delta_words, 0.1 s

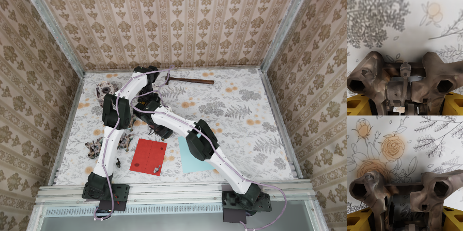R -74 911 473, 20 95 22, 69 2 -72, 54. L -154 912 626, -2 100 -3, 94 1 -35, 53. Camera 946, -2 85 52, 100 3 0

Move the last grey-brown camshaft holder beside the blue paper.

R right 9 down 4 away 2 cw 1 tipright 3 close 41 L right 2 away 2 tipaway 1 tipright 1 close 41
